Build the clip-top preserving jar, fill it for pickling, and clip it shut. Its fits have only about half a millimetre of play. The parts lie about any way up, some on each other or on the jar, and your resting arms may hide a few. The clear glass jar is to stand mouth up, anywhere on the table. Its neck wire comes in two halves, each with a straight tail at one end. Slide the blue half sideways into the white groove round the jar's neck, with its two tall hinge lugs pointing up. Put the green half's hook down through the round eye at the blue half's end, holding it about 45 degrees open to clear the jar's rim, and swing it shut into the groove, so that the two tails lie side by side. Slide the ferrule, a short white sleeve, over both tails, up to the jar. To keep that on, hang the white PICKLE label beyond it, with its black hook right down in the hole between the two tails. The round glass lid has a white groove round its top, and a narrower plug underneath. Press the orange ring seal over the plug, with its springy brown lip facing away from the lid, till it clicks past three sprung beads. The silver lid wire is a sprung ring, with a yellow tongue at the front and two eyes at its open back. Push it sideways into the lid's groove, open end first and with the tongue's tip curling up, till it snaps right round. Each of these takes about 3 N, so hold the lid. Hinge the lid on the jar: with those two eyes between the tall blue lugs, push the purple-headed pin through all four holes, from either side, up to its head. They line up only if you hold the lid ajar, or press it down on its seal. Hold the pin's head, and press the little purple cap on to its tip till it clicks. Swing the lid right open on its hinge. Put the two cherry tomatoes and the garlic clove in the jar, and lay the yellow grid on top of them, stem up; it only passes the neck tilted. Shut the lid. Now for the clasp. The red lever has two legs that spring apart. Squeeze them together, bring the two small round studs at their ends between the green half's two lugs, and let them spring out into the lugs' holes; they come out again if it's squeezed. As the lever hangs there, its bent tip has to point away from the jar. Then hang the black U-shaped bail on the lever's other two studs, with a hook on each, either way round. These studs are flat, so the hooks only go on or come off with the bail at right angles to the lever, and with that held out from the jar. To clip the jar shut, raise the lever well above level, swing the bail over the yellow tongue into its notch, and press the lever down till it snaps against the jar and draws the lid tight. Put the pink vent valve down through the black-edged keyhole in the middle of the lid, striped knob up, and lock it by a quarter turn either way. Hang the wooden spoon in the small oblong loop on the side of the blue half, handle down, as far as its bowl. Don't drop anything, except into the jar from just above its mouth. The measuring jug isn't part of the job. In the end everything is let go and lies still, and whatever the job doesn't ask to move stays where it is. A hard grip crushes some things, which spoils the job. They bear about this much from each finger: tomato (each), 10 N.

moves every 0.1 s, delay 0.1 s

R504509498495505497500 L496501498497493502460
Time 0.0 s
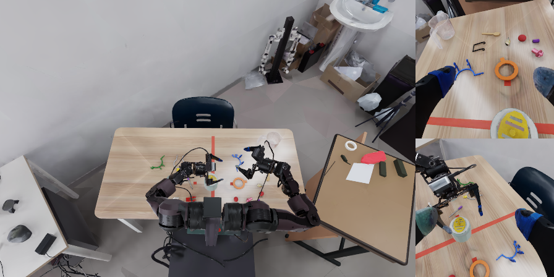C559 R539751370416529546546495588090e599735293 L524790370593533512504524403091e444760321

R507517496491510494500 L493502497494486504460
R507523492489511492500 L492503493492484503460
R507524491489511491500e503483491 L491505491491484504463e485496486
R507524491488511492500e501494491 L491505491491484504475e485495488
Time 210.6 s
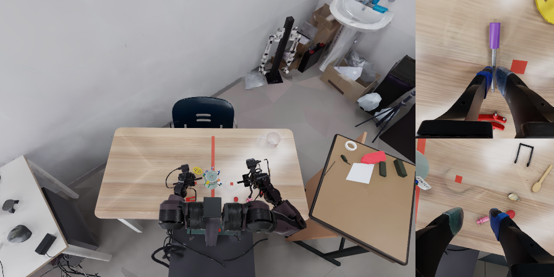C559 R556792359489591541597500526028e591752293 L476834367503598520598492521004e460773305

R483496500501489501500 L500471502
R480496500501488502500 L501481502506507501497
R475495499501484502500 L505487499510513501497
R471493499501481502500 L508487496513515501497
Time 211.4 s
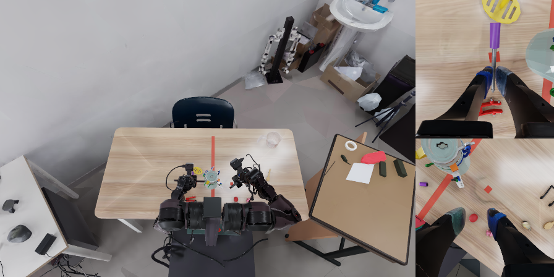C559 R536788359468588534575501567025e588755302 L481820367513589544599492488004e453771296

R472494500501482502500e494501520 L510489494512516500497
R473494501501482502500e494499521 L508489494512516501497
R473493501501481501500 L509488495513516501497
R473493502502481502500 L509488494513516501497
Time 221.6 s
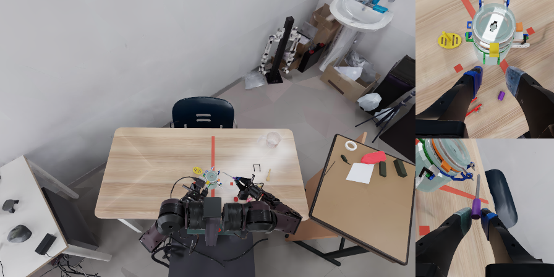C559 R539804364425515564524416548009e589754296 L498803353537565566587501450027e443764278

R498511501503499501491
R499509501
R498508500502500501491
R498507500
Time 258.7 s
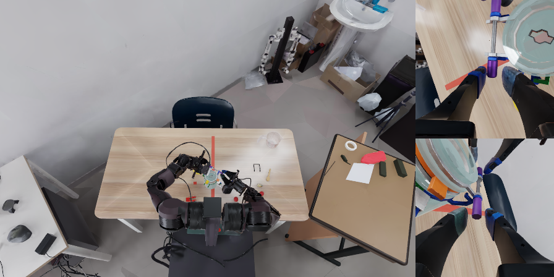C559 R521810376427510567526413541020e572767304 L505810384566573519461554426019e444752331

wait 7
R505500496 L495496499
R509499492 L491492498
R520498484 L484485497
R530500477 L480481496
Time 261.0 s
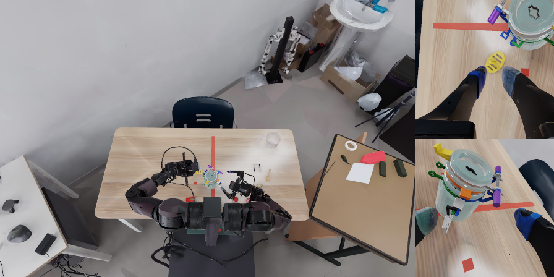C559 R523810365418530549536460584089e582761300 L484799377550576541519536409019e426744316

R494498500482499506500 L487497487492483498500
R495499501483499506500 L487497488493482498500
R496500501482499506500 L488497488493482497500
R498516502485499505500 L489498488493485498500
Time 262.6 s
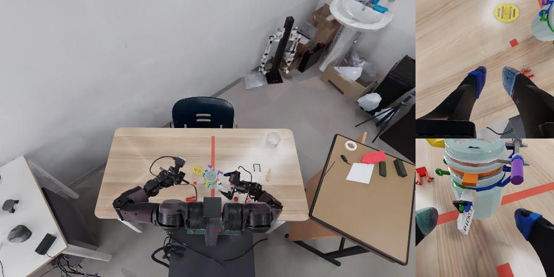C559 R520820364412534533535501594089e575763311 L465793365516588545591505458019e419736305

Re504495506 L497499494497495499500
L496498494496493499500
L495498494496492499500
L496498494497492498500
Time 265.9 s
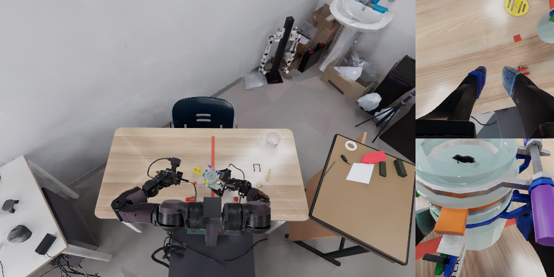C559 R507825369412534533535501594082e562766319 L462792362511591541596501472019e418734304

R498501500500500500460
R499500500501500500460
R499501499500500500460
hold
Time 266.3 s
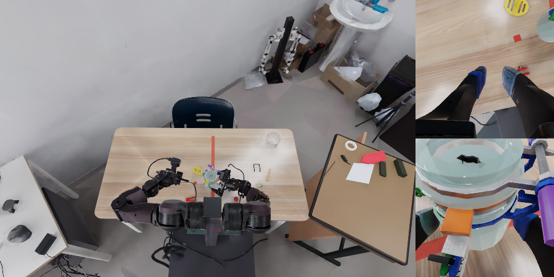C559 R507825369412534533536501593083e562766319 L462792362511591541596501472019e418734304

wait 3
L511505496507503497509
L523509492513505494509
L528515486513506493506
L528516485513506493500
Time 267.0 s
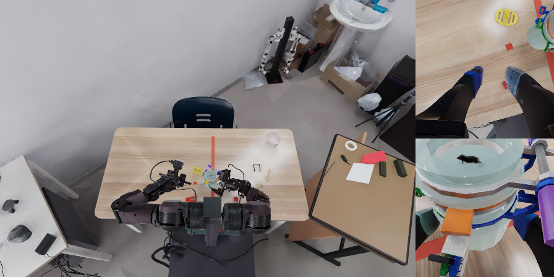C559 R507825369412534533535501594083e562766319 L469794361519582554595500467028e418736302

L529516485514506493500
L532516484514506493500
L532516484513506492500
L531516486513506492500
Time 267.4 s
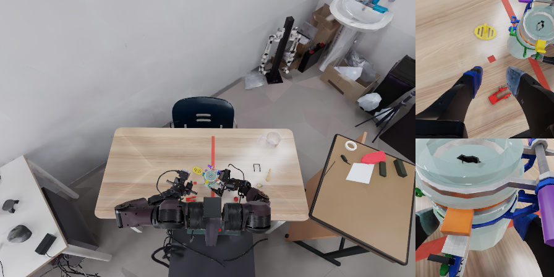C559 R507825370412534533535501593083e562766319 L480798357531566569591499459028e420742298

L528515487512506493500
L524513488510505494500e514524485
L520510491509504495500e513521485
L511507494505501497500
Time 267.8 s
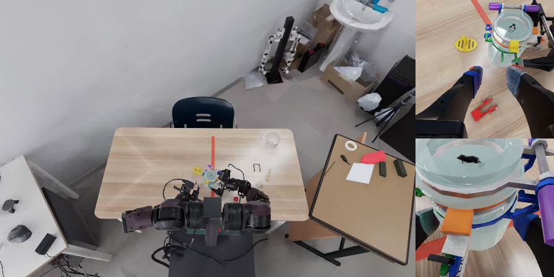C559 R507825370412534533535501593083e562766319 L489802354541551576588499453028e424749295

L510507494503501498500
L511504496505502497500
L511505496505502497500
L509505496504502498500
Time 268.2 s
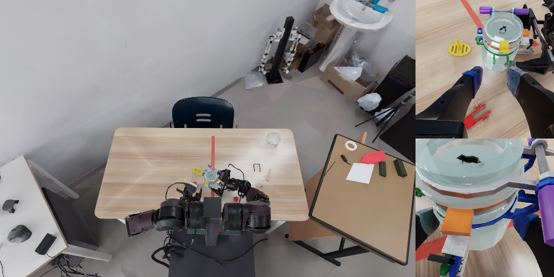C559 R507825370412534533535501593083e562766319 L492804352543545578588499452028e427753293

L509504496504502498500
L509504496504502498500e508508491
L509504496504502498500e509509491
L506503497503501499500
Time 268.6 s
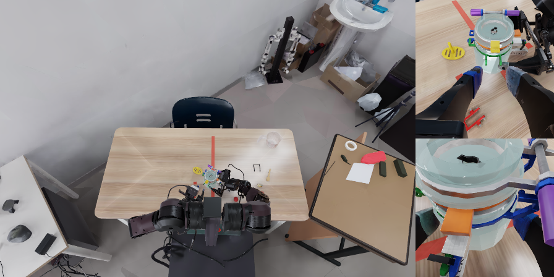C559 R507825370412534533535501593083e562766319 L495805351546540579586500450028e429755291

L504502498
L502501499
hold
hold
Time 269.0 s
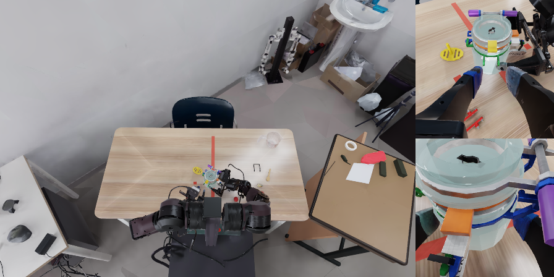C559 R507825370412534533535501593083e562766319 L496805351546539580586500450028e430756290

L502500500
hold
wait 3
L504503507
L507506513500500499500
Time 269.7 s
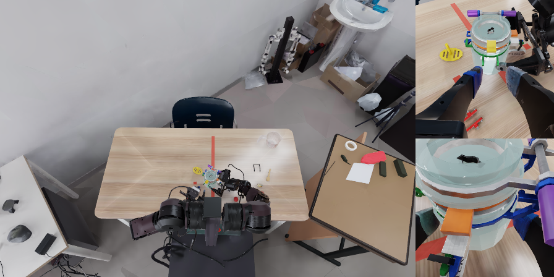C559 R507825370412534533535501593083e562766319 L496806351547539579586500449028e431757290

L506504512
L505503512
L505504511
L505504511
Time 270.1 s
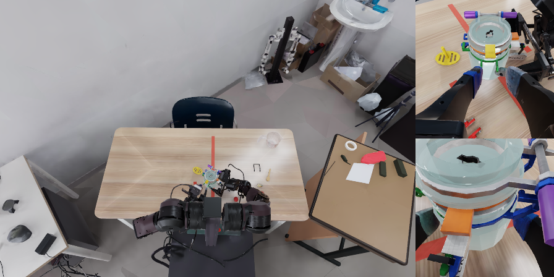C559 R507825370412534533535501593083e562766319 L499808355548538579586500448028e433760292

L504503509500499499500
L504503508
L503503508
L503502508
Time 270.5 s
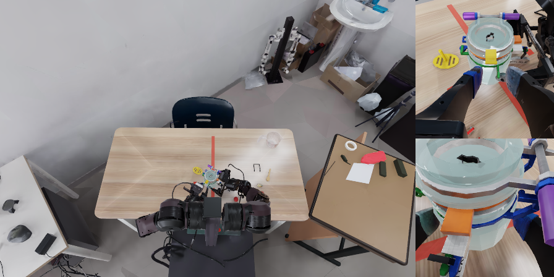C559 R507825370412534533535501593083e562766319 L501809358548537580586499449028e435762293

L503503508
L502502506
L501500503
L499500501500499500495
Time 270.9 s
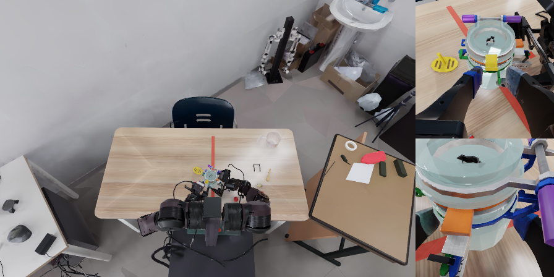C559 R507825370412534533535501593083e562766319 L502810360548537580586499449028e437763294

L499500501500499500495
L500501501499500500495
L499501501499500500495
L499500501500499500495
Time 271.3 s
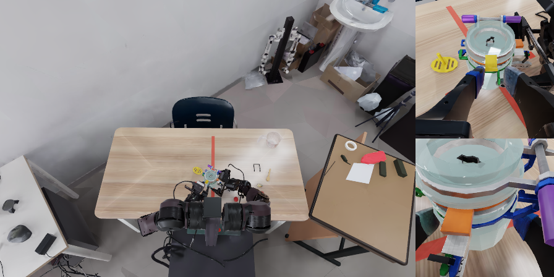C559 R507825370412534533536501593083e562766319 L502810360548537580586499449021e437763294

L499500501500500500495
L500500500500500500495
hold
hold
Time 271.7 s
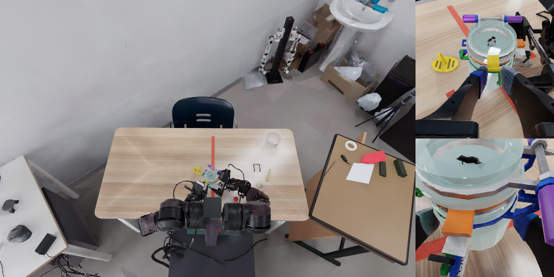C559 R507825370412534533536501593083e562766319 L501810360547537580586499449015e437763294

hold
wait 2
L500500500500500500495
L500500500500500500495
hold
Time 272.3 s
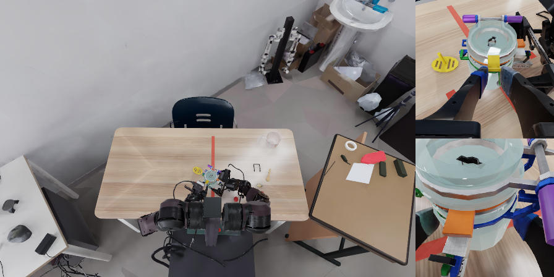C559 R507825370412534533536501593083e562766319 L501810360547537580586499449014e437763294

L500500500500500500509
hold
hold
hold
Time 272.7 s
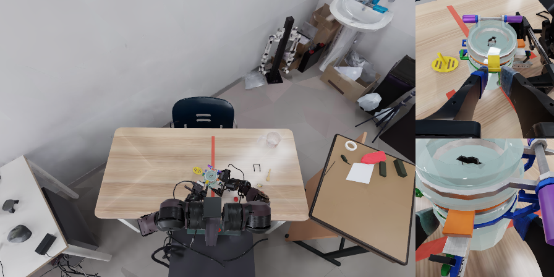C559 R507825370412534533536501593083e562766319 L501810360547537580586499449014e436763295

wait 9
L500491501496500503500
L500483501492500506500
L503475504491501506500
L503474506491501505500
L505473509492501505500
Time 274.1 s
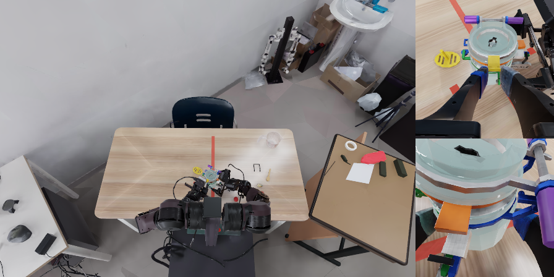C559 R507825370412534533536501593083e562766319 L501805360542554573587499450014e435761298

L506473511492501505500e504502515
L508474514492501505500e509505517
L509474516493500504500
L512474519494500504500
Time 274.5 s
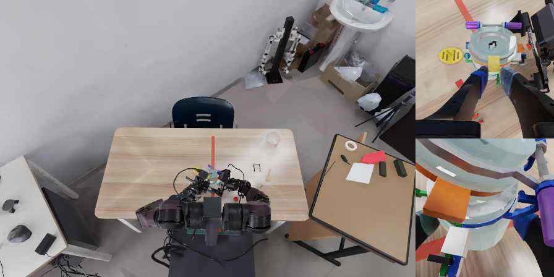C559 R507825370412534533536501593083e562766319 L503798363536569562586500450014e436761306

L513474521494500504500
L514476523494500504500
L514479524493501504500e528503532
L514483524492500504500e530501531
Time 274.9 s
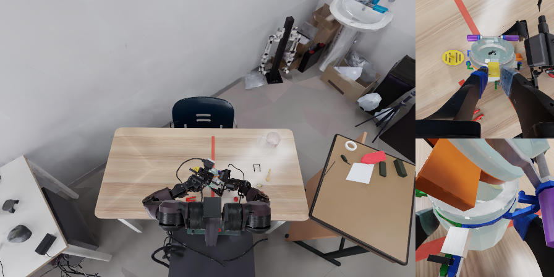C559 R507825370412534533536501593083e562766319 L506792369531580552586500449014e444761318

L514486524492499504500
L513490523491500505500
L513492523491500506500
L508495515495500504500
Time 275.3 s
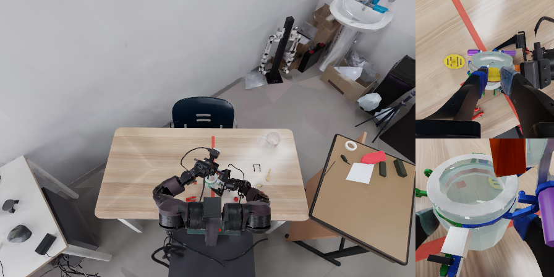C559 R507825370412534533536501593083e562766319 L511788378525588541587499450014e453760329

L507497513495500503500
L507500512494501504500
L507501513494500504500e511482520
L505500508496500502500e503484515
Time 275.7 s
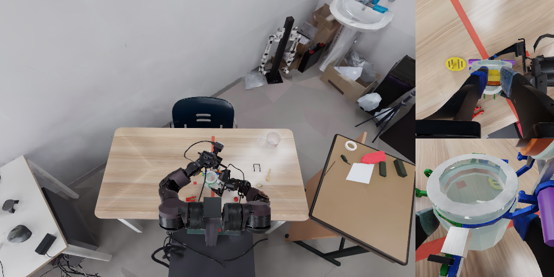C559 R507825370412534533536500593083e562766319 L514787383521591535586500449014e459756336

L502501506497500503500
L502501507497499503500
L503503507496499502500
L503503506496500502500e505486510
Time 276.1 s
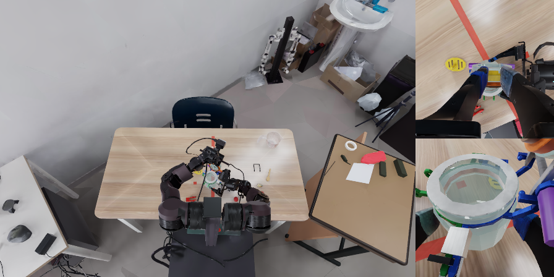C559 R507825370412534533536500593083e562766319 L515788385518593531587500450014e462751340

L503503505496500503500e504484511
L501502506496500503500
L501500505
L500501502
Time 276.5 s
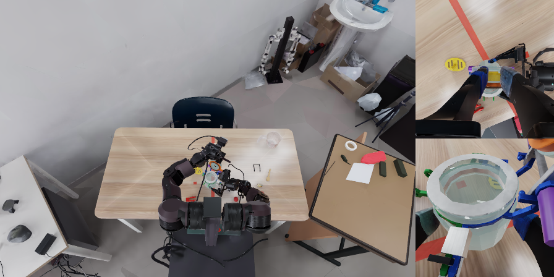C559 R507825370412534533536500593083e562766319 L517788387516595527587499450014e464747343

hold
hold
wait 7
L499500500500500501514
L499500500500500501511
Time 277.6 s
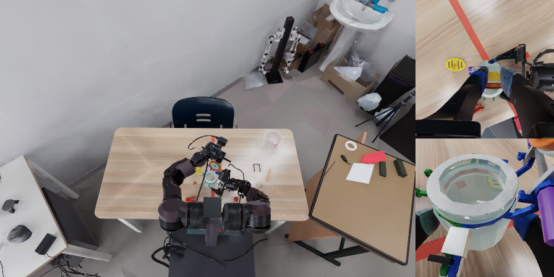C559 R507825370412534533536501593083e562766319 L516789387516595527587500450019e464747343

L500499499500500500505
hold
hold
hold
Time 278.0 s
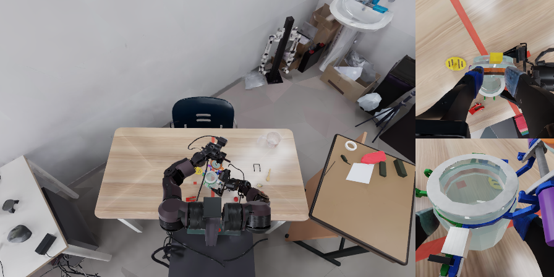C559 R507825370412534533536501593083e562766319 L516789387515595526586500450025e464747343

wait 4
R500500500500500500514
R500500500500500500508
R501500500500500499507
hold
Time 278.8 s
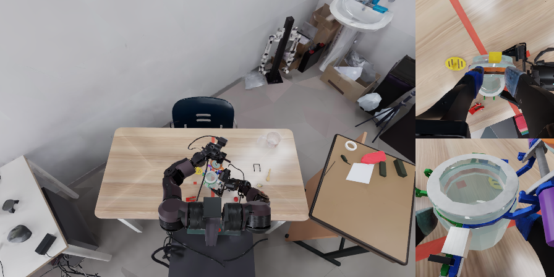C559 R506825370412535533535500594089e562766319 L516789387515595526586500450025e464747343

hold
hold
hold
hold
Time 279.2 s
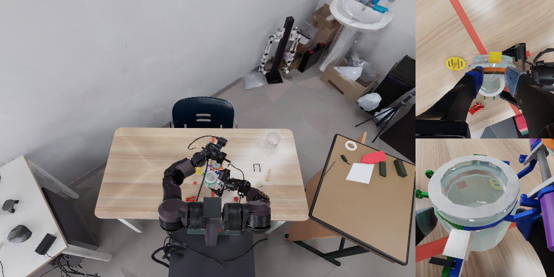C559 R507825370412535533535500594089e562766319 L516789387515595526586500450025e464747343

hold
hold
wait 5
R503499498 L499495499
R507497497 L498489497
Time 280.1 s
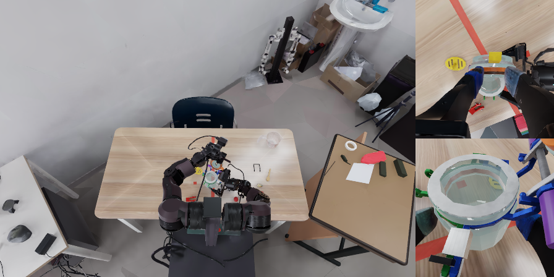C559 R507825369412535533535500594089e564765318 L516789386515595526586500450025e463746343

R511497496 L494480495
R511497496 L489475494e482481506
R518494493 L478484491502498499500e470485501
R524490490 L466495491504496500500
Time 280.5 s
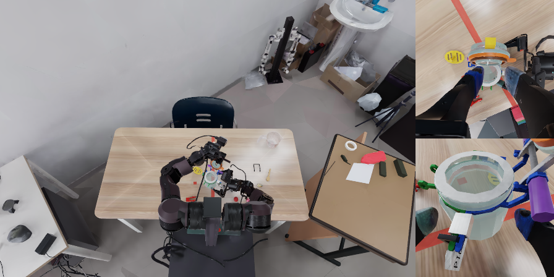C559 R511823368412535534536500593089e569764316 L514781382517595526586499450025e458744343

R528491489 L463503490503495500500
R526491489 L464509487502495500500
R524491489 L464510487502495500500e465499481
R525491489 L462511487502495500500e464497478
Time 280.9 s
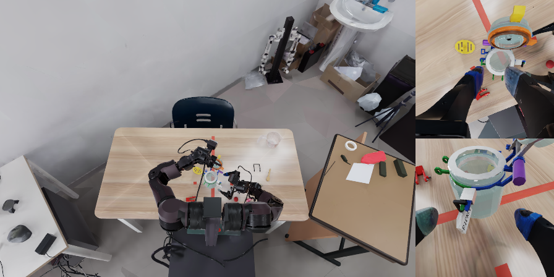C559 R522820364413535534536500593089e577761311 L501782378516594531589500455025e445743338

R517494492 L471508491501496501500
R509498494497504499460 L472508490501496500500
R503499495494507497460e513491493 L470509488501496499500
R504500493493508496462e514489493 L462511485501495500500
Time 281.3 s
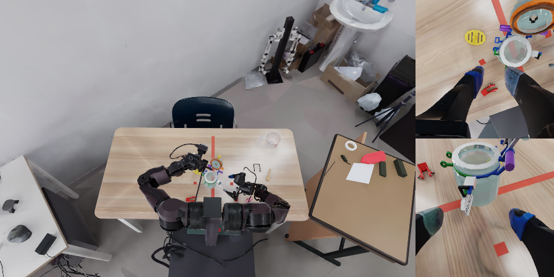C559 R527818362416538538542503591057e583758308 L490785374515593534591500459025e435743331

R503501493495503496481 L472509490501496501500
R502500494495504497493 L473509489500496500500
R502502493493507496500 L471508488501496499500
R504502492492508495500 L462510484501495500500
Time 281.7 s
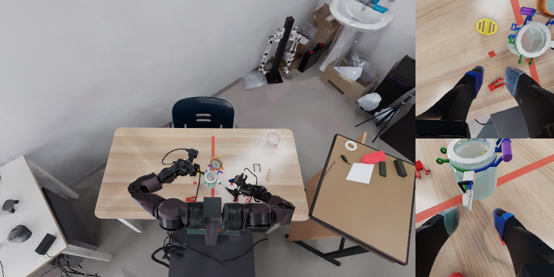C559 R529819360422547541550508586039e587755305 L479788370514592537593500464025e427741321

R502500495495505497500 L473509488501496501500
R502499495496505498500 L472509487500496501500
R504501495494507496500 L470508487501496499500
R505502493493508495500 L461510484501494500500
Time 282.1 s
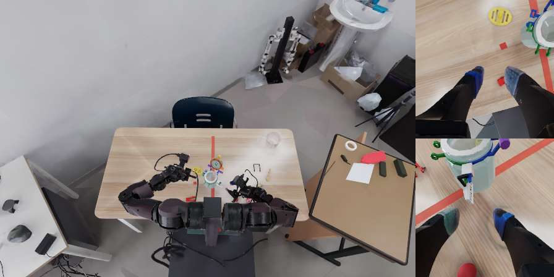C559 R530820358429555544559512580039e589753303 L469790365513591540595500468025e421737311

R502500496496505497500 L471509487500496501500
R503500494493507496500 L486506492
R506502493490511494500 L497502498
R506501490489512493500
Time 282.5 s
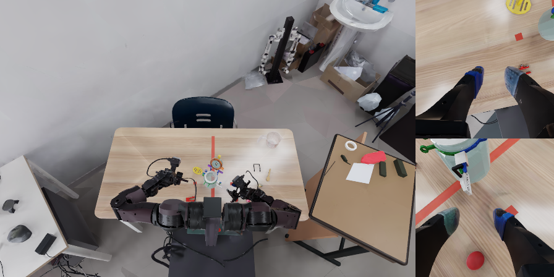C559 R533820356439564546569515570039e591752300 L461792362510591540596501472025e418732305

R505501489489512493500
R505501490489512493500 Le501506497
R505501490489513493500 Le501506497
R505501491489513493500 L501502498
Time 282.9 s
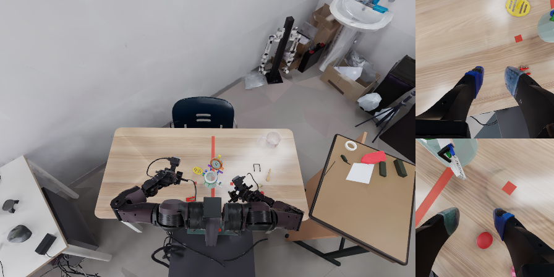C559 R536822352456578545583516553039e592750299 L461792363511590542596501472025e418733304

R505501491489513493500 L501502498
R505501491489513493500
R502500491489512494500
R501500492489512494500
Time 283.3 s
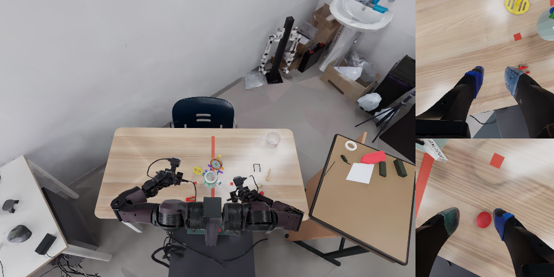C559 R540823347475590536594513533039e591751299 L462792362511591540596501472025e418734304

R501500494490513494500
R501499496491512495500
R500499497492510496500
R500499498494508496500e491510500
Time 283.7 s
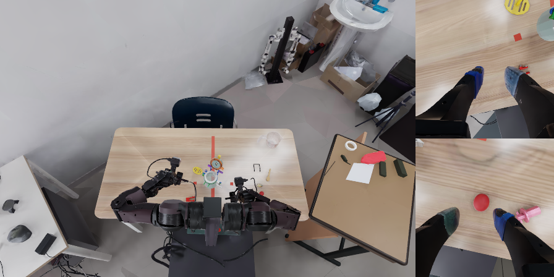C559 R543824344490596526599507514039e589754300 L462792362511591540596501472025e418734304

R499499498495507496500e489513496
R500500497494508496500
R500501494493509496500
R498501497496506499500
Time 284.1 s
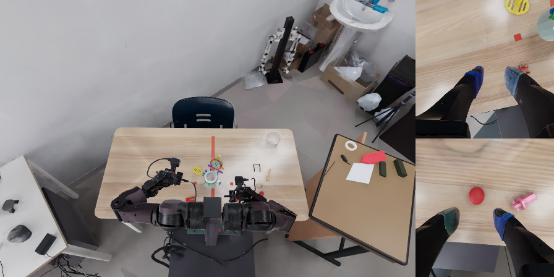C559 R544823343499598518600500504039e585758298 L462792362511591541596501472025e418734304

R496502498498503501500 Le501505497
R499502500 Le501505497
L500501498
hold
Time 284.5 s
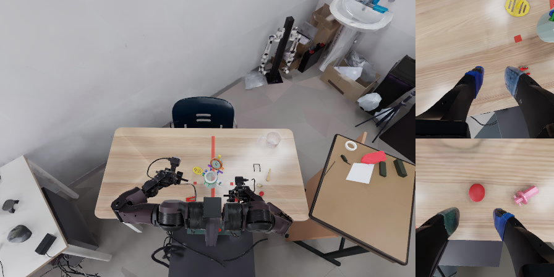C559 R544824342499599516600501501039e582761296 L462792362511591541596501472025e418735304

hold
hold
hold
hold
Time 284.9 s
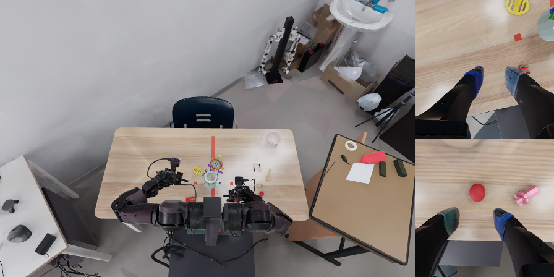C559 R544824342499599516600501501039e582761296 L462792362511591541596501472025e418735303

hold
hold
hold
R499508501500502500500
R499515502500503500500
